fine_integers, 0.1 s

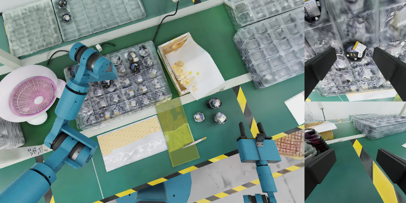R 376 -423 76, 93 0 -38, -1 -100 -2, 72. L 568 226 72, 0 0 -100, 14 -99 0, 66. Camera 338 5 873, 17 0 -99, 2 -100 0
37569,-42342,7637,-26000,257,-17445,7200,56836,22606,7169,31327,2180,-44,6647

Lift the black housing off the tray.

37570,-42350,7643,-26004,253,-17450,7200,56739,22615,6811,31359,2143,-90,6613
